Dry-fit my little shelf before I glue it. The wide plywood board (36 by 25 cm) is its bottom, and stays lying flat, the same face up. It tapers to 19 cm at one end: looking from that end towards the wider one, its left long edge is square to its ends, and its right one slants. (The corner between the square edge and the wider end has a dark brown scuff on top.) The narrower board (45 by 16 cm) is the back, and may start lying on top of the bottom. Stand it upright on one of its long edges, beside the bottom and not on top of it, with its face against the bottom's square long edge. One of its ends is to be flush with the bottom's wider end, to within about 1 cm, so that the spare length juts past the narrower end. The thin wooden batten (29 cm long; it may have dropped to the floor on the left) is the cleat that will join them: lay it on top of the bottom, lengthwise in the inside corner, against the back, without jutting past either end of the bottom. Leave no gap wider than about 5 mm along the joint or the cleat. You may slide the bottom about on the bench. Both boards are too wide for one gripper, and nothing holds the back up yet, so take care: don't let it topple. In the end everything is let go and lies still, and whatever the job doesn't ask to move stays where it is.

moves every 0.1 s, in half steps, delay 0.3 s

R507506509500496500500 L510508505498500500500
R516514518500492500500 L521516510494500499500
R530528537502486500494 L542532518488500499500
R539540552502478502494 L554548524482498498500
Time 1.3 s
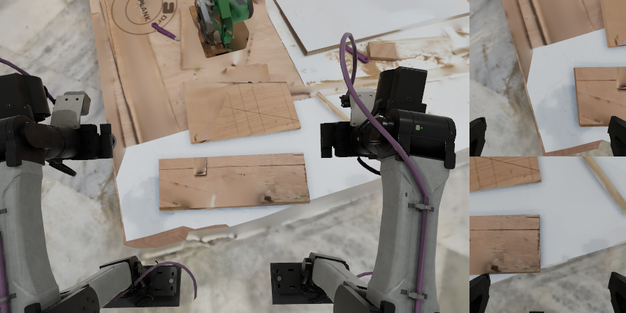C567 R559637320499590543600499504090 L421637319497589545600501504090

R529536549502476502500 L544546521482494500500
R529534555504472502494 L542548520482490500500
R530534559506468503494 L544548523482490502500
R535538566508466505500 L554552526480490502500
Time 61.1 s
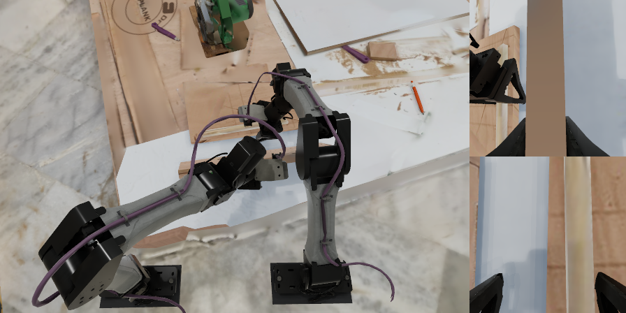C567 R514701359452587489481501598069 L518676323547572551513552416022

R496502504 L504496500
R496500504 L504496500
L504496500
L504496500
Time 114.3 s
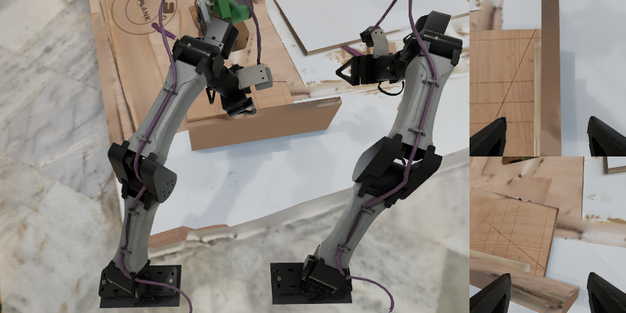C567 R573649378450570551586533539058 L510655357555583511518501402060

hold
hold
hold
hold
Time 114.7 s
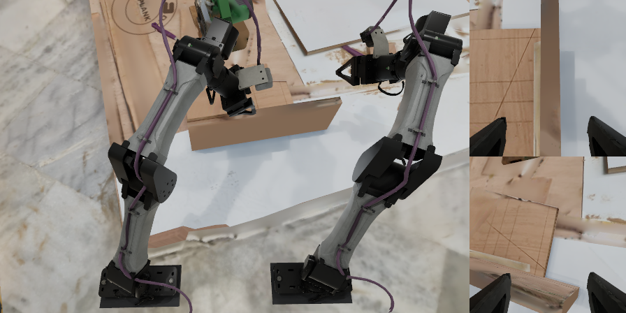C567 R573649378450570551586533539058 L510655357555583511518501402060

hold
hold
hold
hold
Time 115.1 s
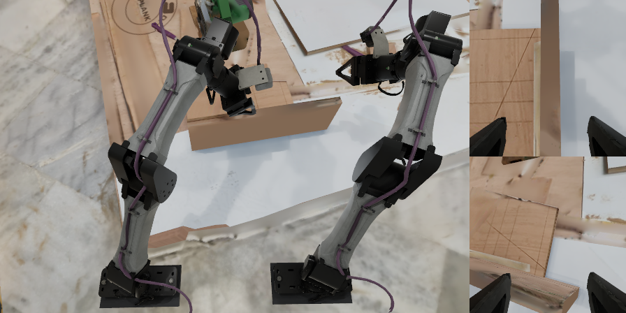C567 R573649378450570551586533539058 L510655357555583511518501402060

hold
hold
hold
hold
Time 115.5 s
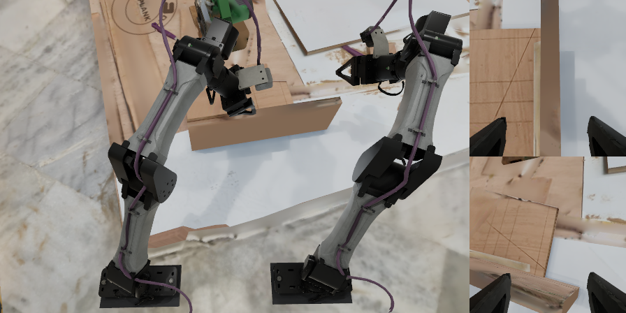C567 R573649378450570551586533539058 L510655357555583511518501402060

done
